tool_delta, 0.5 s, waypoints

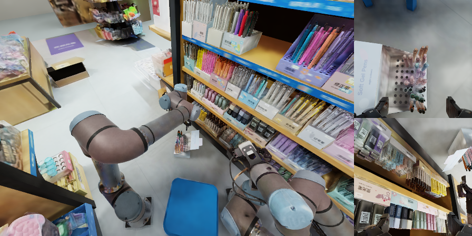R 272 544 305, 5 50 87, -100 5 2, 88. L 1 777 566, -3 97 -26, -99 0 11, 86. Camera 966, -2 76 65, 100 3 0

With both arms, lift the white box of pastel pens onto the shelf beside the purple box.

R500500500500500500501 L493501562500500501501
